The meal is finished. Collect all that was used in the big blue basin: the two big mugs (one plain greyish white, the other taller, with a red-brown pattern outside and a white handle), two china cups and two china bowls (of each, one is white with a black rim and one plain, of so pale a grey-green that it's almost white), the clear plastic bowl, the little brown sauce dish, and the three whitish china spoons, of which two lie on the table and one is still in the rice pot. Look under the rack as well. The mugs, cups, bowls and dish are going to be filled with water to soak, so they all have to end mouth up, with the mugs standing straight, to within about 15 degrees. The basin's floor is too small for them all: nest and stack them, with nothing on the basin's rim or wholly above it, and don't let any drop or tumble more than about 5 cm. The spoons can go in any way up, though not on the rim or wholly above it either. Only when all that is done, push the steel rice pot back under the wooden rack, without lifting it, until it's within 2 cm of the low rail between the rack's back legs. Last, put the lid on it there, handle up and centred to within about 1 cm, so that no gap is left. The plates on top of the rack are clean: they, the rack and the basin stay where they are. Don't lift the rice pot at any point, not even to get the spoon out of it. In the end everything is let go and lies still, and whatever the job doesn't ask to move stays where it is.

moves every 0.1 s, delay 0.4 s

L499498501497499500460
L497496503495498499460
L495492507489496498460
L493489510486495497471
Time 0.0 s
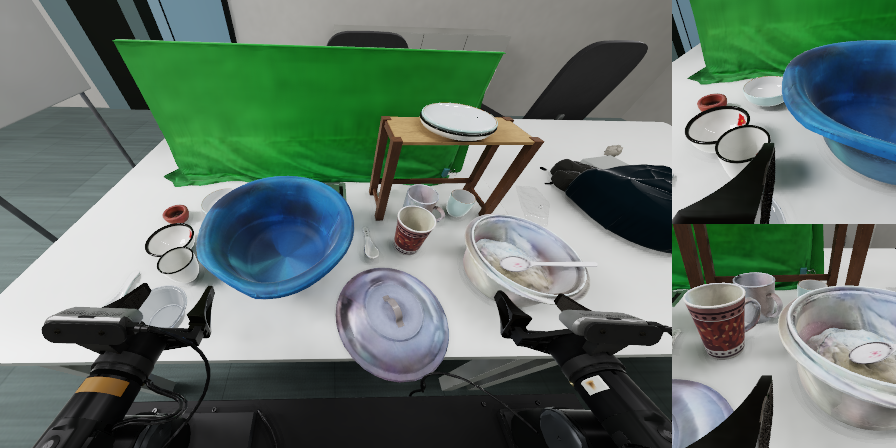C547 R586595301506526596600498494100 L432592303500522598600505499100

L489490515483493495484
L486494517482491494495
L482500520481489492500
L479504522482488491500
L475508524483487489500
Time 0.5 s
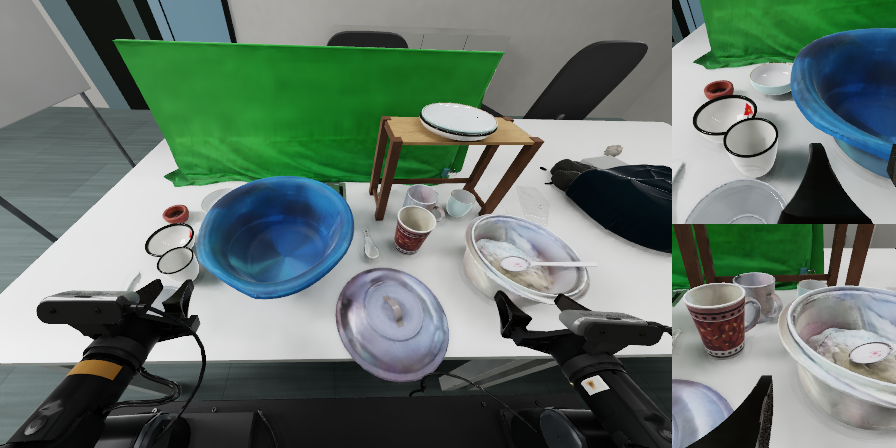C547 R586595301506526596600498494100 L429589305495535593600504504039

L473510525484487489500
L471512526484489488500
L470513527485490488500
L479509519490494491500
L479510518490494491500
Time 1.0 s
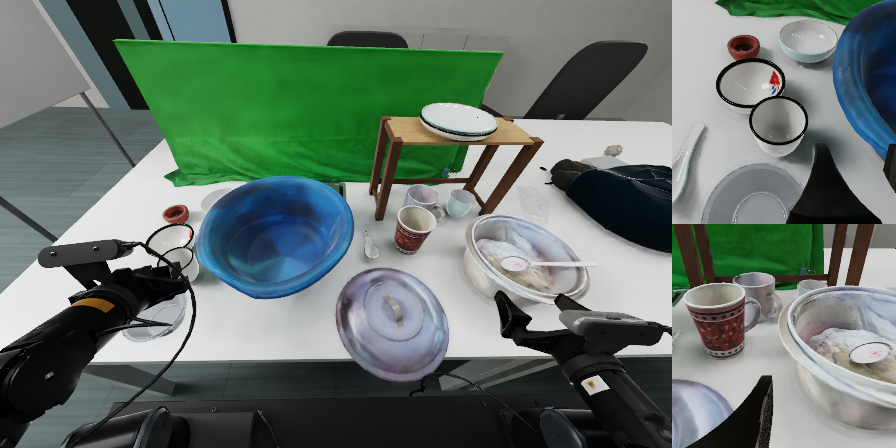C547 R586595301506526596600498494100 L421591313486557581598497519039

L476513520489494489500
L479511518490495491500
L477512519491495489500
L474514520490495488500
L476511518491495489500
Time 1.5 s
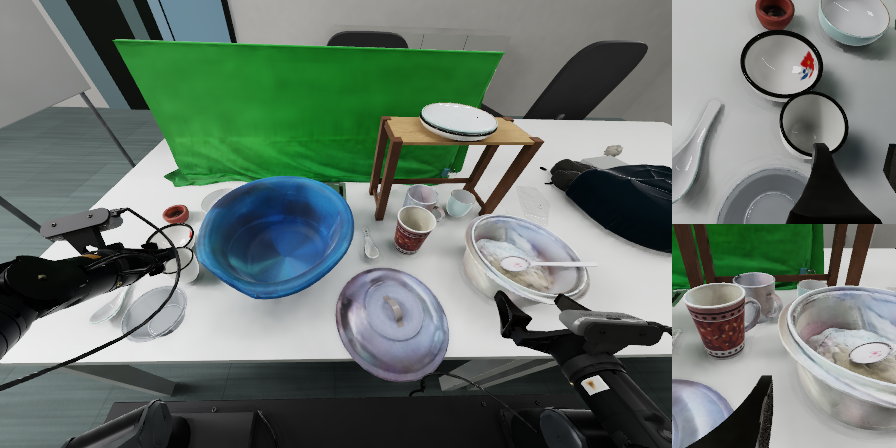C547 R586595301506526596600498494100 L409596322485574565593488534039

L475512519491495488500
L473514520491495487500
L476514518491495488500
L475514519491495487500
L476513518492495487500
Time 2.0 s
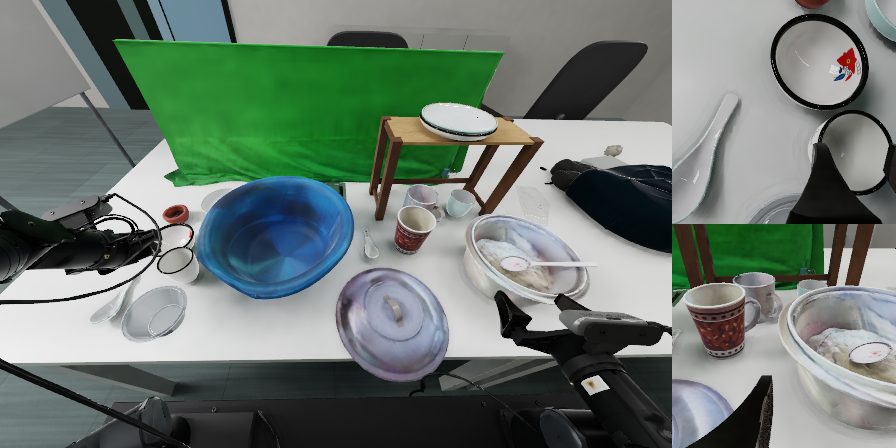C547 R586595301506526596600498494100 L398602329492585553588481543039

L476513517492496488500
L484510510494497491500
L487508508495497492500
L489507507495497493500
L489507508495498494500
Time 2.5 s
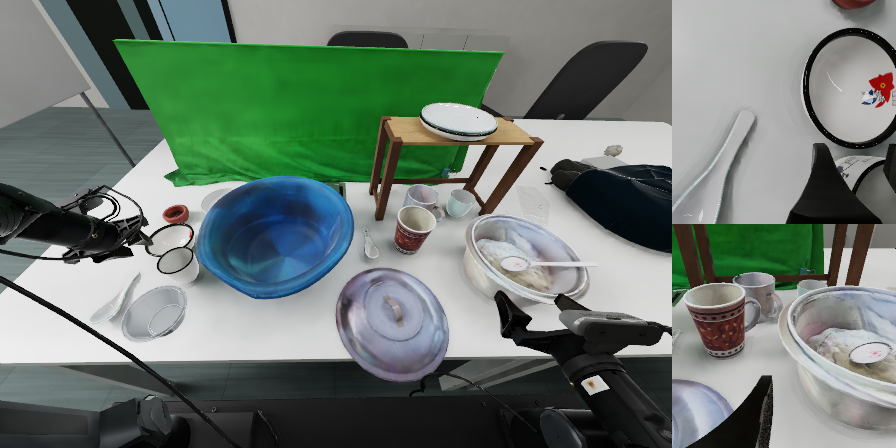C547 R586595301506526596600498494100 L386607337503591542581473552039

L491506506496498494500
L493505505497499495500
L494504504497499496500
L494504505497499496500
L494504504497499496500
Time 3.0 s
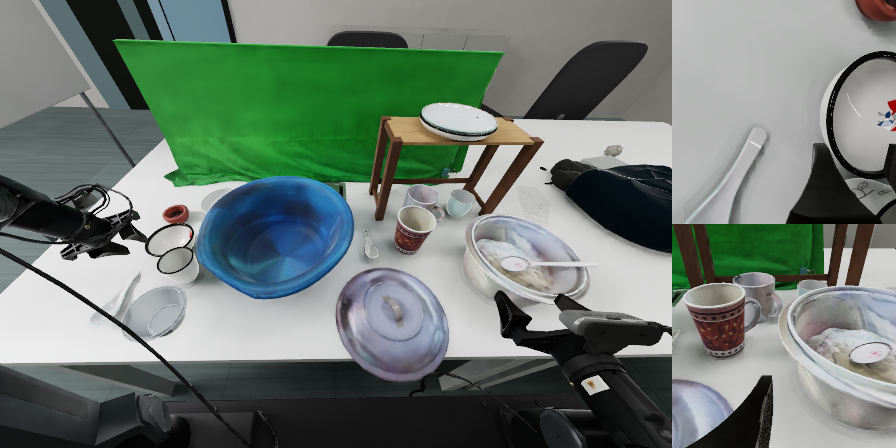C547 R586595301506526596600498494100 L381610340509592537577470556039

L494504504497498496500
L497503502498499497500
hold
hold
hold
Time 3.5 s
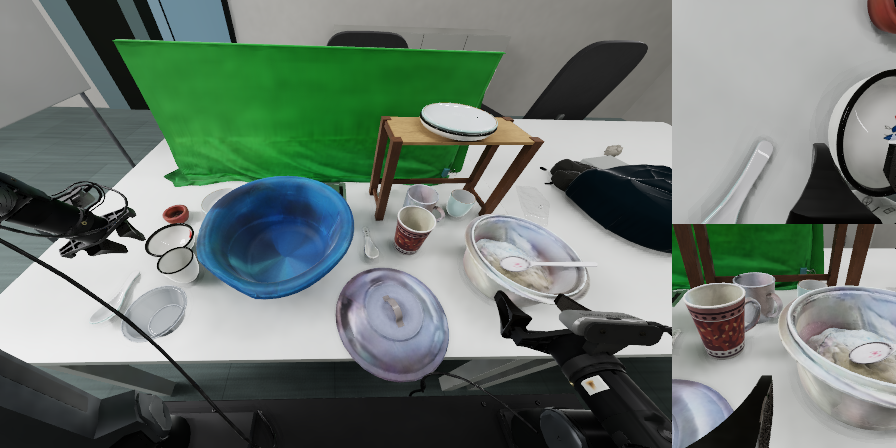C547 R586595301506526596600498494100 L378612342512593535575469558039

hold
hold
hold
hold
hold
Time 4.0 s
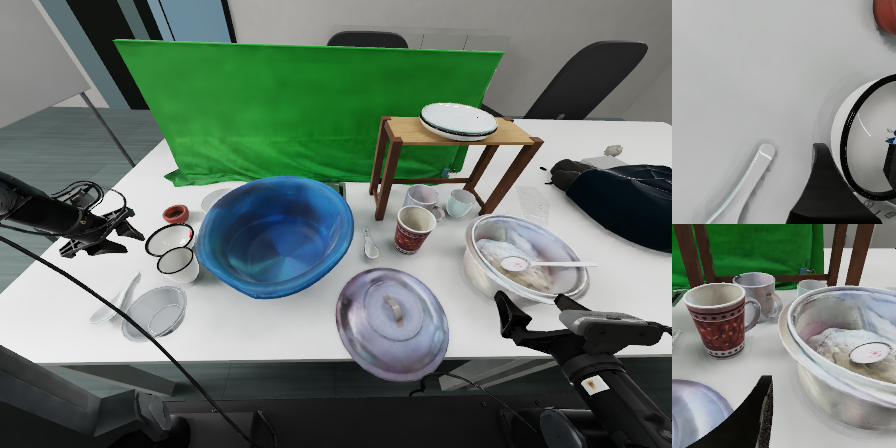C547 R586595301506526596600498494100 L377612343513593534574468559039

L505509502
L510519504499500499500
L512526504
L512529506
L509523506
L507517506
L505509504
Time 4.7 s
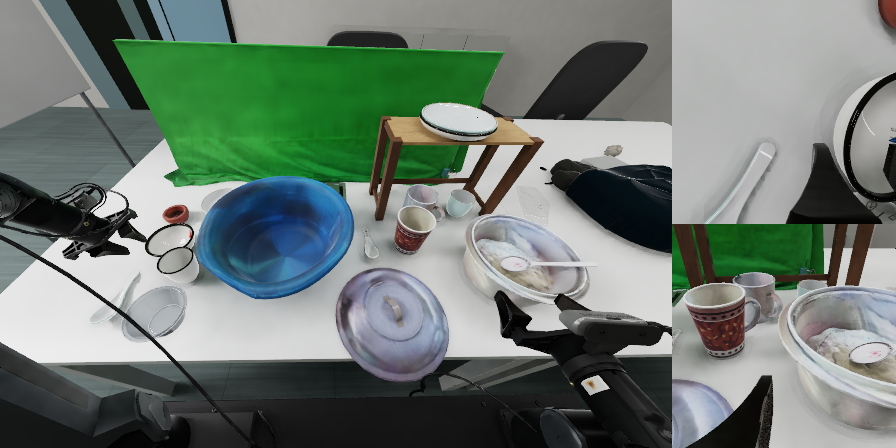C547 R586595301506526596600498494100 L378615343514593533574468559039

L505505503
L504503502
L504503501
L504503501501501500461
L504503501501501500461
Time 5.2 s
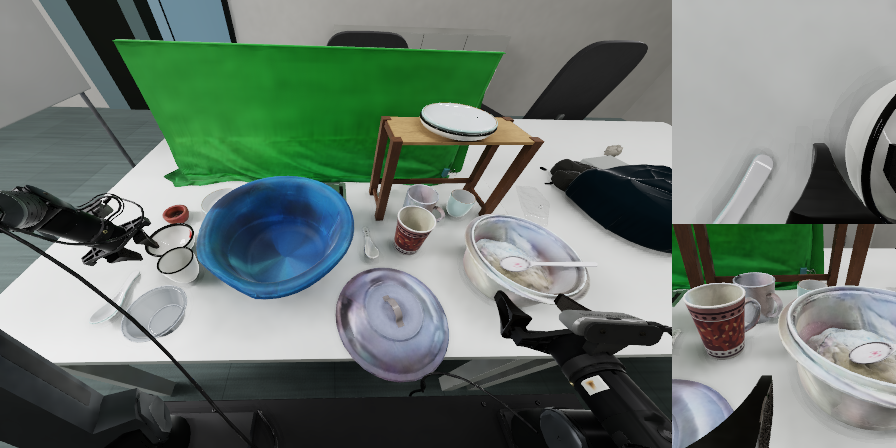C547 R586595301506526596600498494100 L380622344514594532573468561039

L504502501501501500475
L502501501501500500495
L502501500500500500494
L502501500500500500495
L501491500
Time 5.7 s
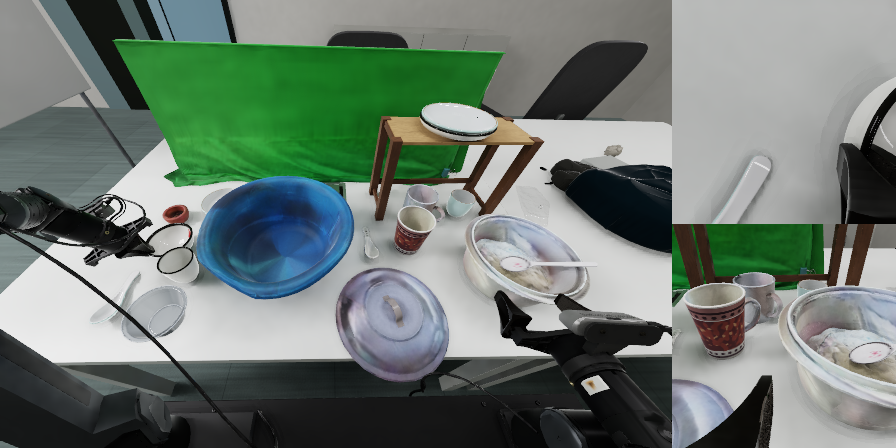C547 R586595301506526596600498494100 L381622344515593533573468560007

L501480500
L501463507501498500495
L499445516503497501494
L506430519505495502494
L514424516505495502495
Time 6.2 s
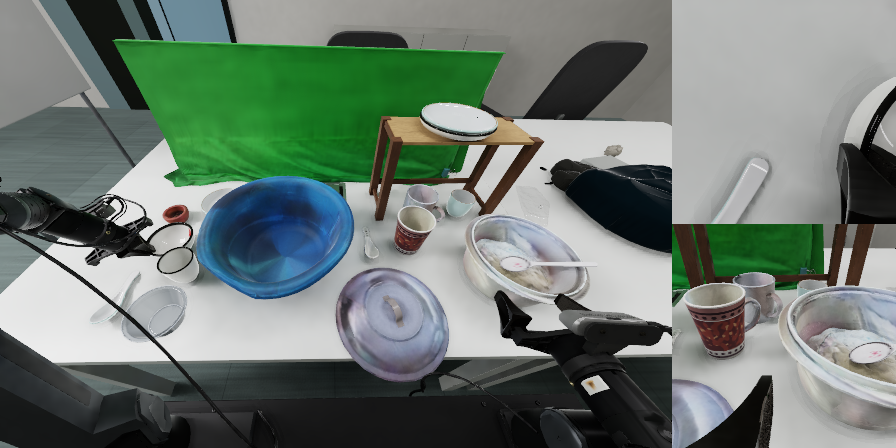C547 R586595301506526596600498494100 L381622345515593533573468560007

L526426507505495501494
L533429501505496501494
L539434497505497501494
L542436496506498501494
L543448496505499501494
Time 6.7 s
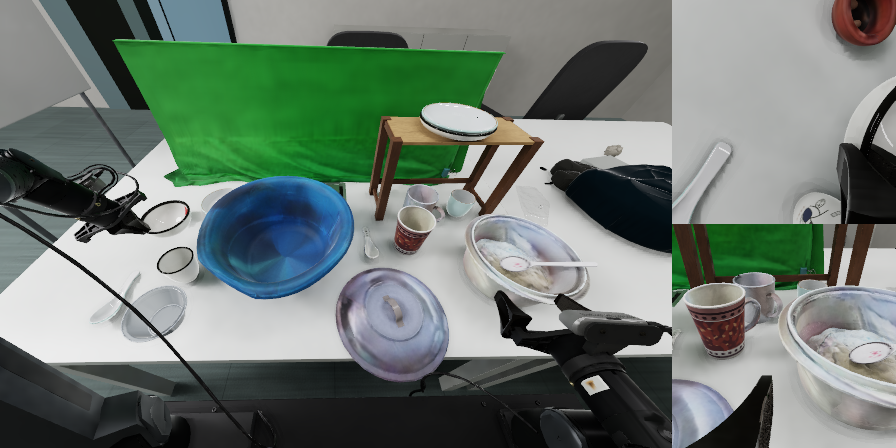C547 R586595301506526596600498494100 L385604350514593535571466562007

L541459496505500501494
L539467496504500501494
L524477496503499501494
L526485495501500500494
L531489495500501500494
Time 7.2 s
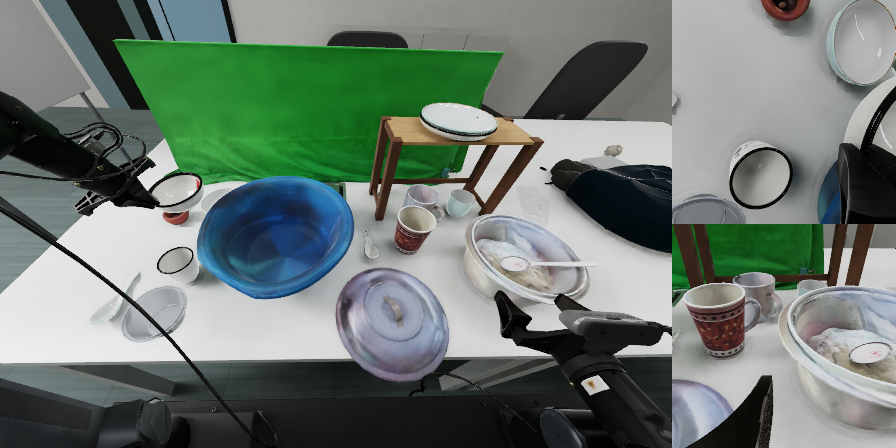C547 R586595301506526596600498494100 L402584349514591539570463561007

L539490496500503501494
L528489497
L526494498501501501494
L529500500500501501494
L535503501500502501494
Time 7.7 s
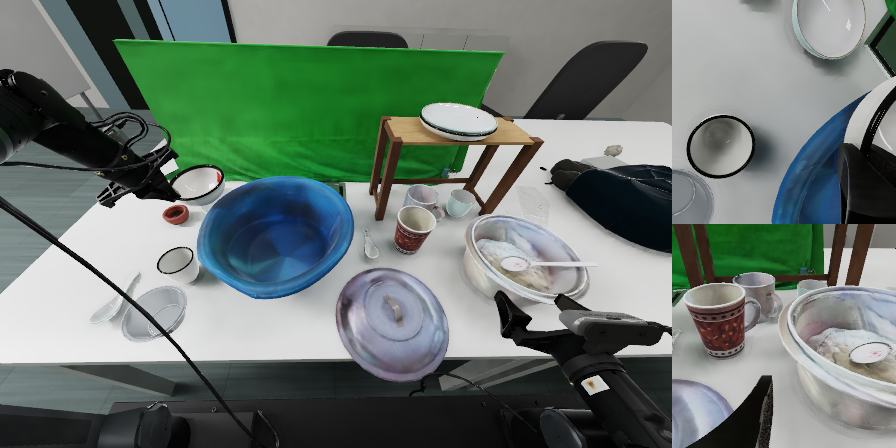C547 R586595301506526596600498494100 L419579348516591538572463558007

L524499503
L521503505502500501494
L522509508502500502494
L528516509501501502494
L520511508
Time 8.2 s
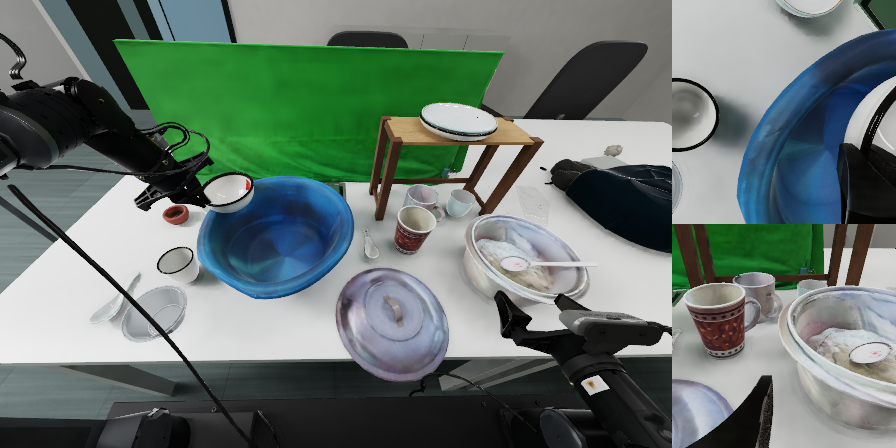C547 R586595301506526596600498494100 L433583347518592533576465555007

L519513509502500501494
L520516511502500501495
L525521512502501501494
L518514510
L518514511503500501494
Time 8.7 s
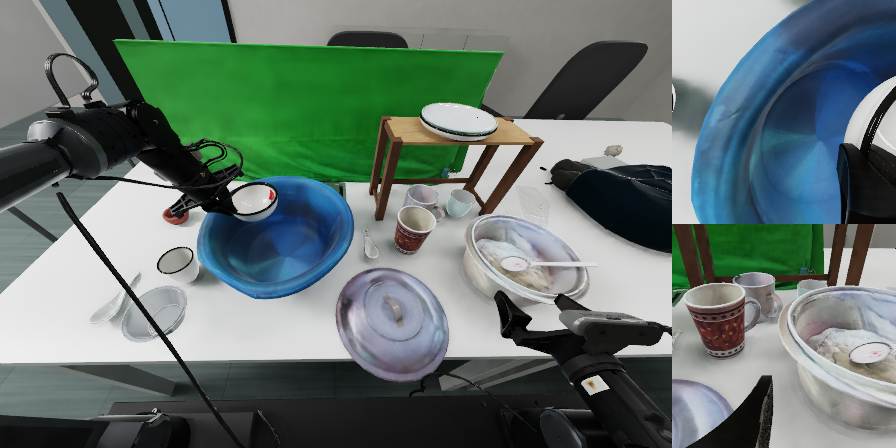C547 R586595301506526596600498494100 L442589348518593531578467553007

L520516512503500501494
L523519513503501501494
L518515511
L514511510503500501494
L512508511503500501494
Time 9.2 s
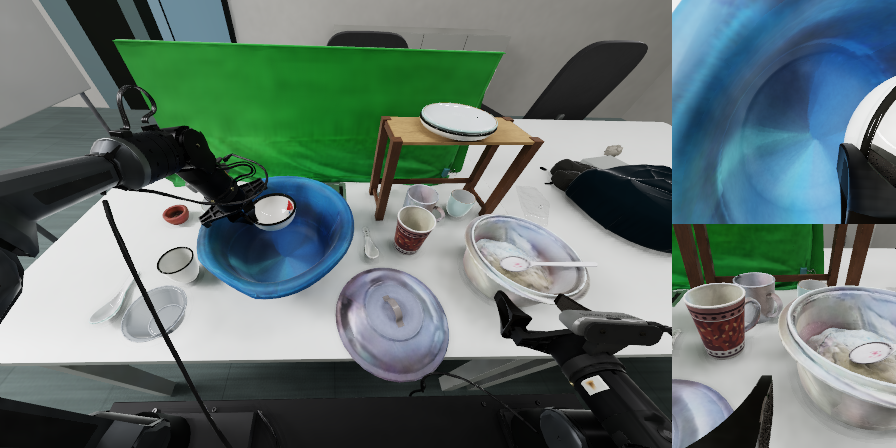C547 R586595301506526596600498494100 L452598350519594529580468551007

L511506511503500501494
L509505510503499501494
L507502509504499500494
L505500509504499500494
L504499509504499500494
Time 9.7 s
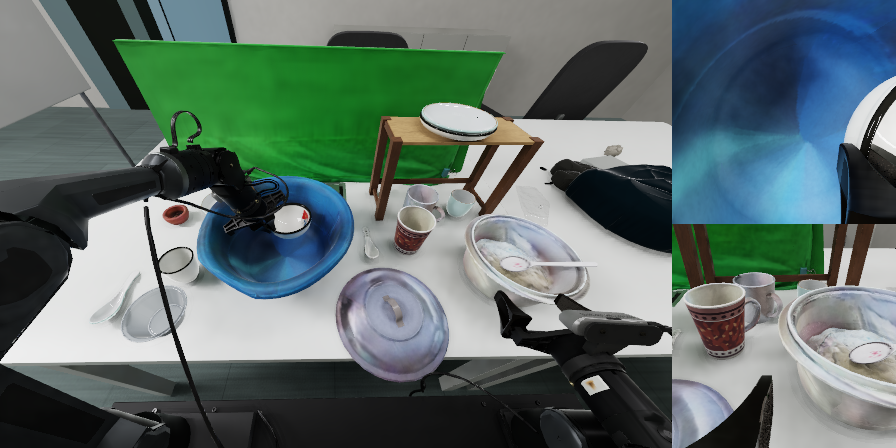C547 R586595301506526596600498494100 L461608351519594527581470549007

L505499509503499500494
L505499509503499500494
L504499509503500500495
L502496509504499500494
L500493509504499500495
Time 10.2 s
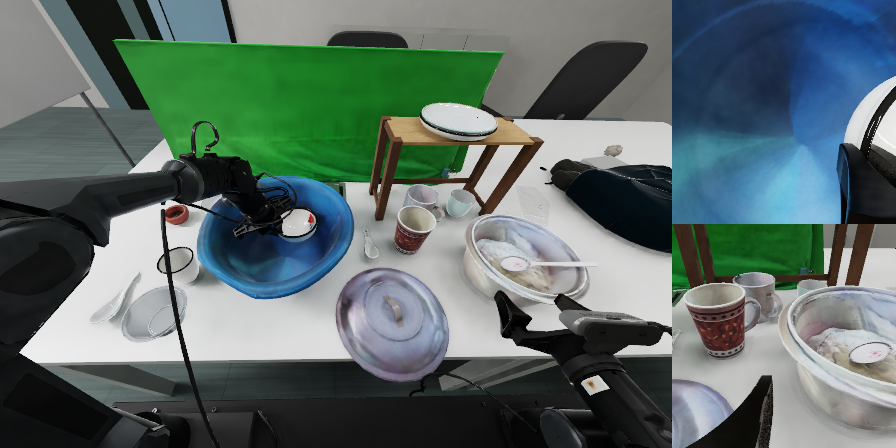C547 R586595301506526596600498494100 L464611352519594528582469549007

L499492508504499500494
L498492507503499500494
L498492507503499500494
L498492508503499500495
L498492507503499500494
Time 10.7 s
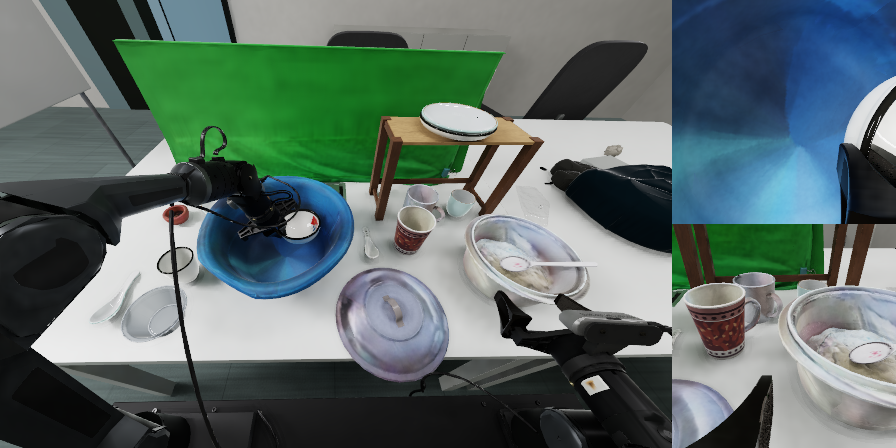C547 R586595301506526596600498494100 L465613352519594527582470549007

L499493507503499500494
L499494506
L499495504
L500497502
hold
hold
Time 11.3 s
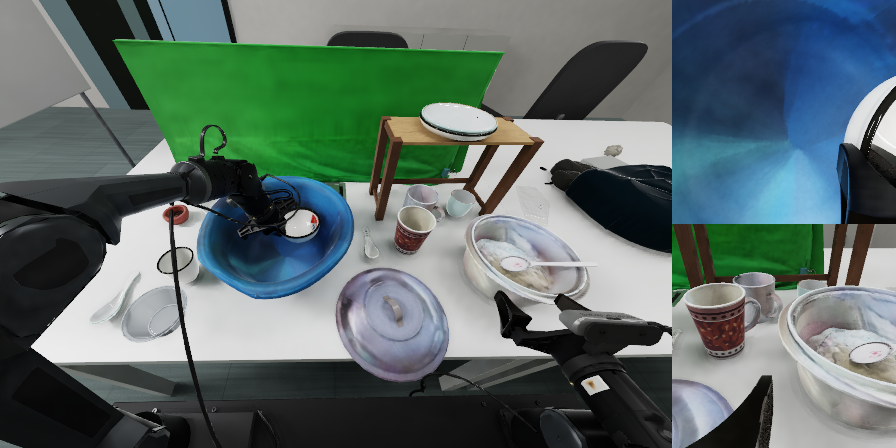C547 R586595301506526596600498494100 L465612353518594529582469549007

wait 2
L499506499500500501494
L499513498499500501494
L499521497
L499528495497500501495
L499529494496501501494
L500526495496501501495
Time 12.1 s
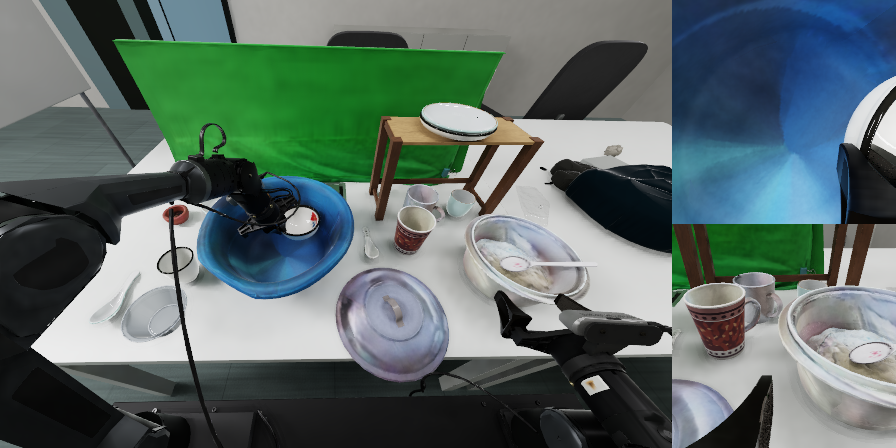C547 R586595301506526596600498494100 L465611354518593531581468549007

L500521495497501501495
L500518495
L500514494
L500512494
L501510494497501501514
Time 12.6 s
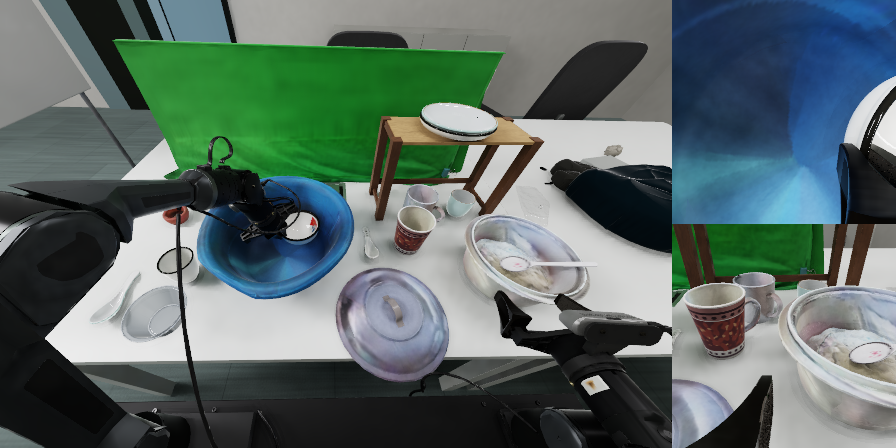C547 R586595301506526596600498494100 L464617355517594531581469549007

L501510494497501501511
L500510494497501501508
L500511493497501501500
L501510493497501501500
L500509494497501501500
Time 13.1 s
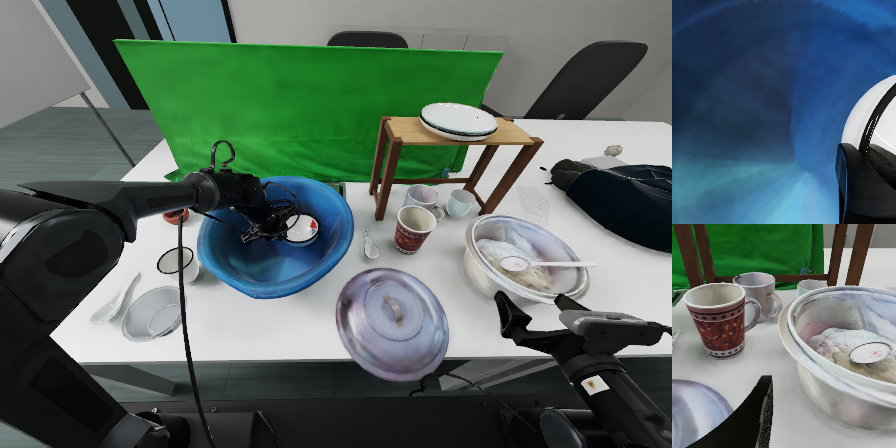C547 R586595301506526596600498494100 L464619355517593531581469549013

L498498493497501501500
L494486492
L485469484498498499521
L476454479499496498521
L466448470500492496512
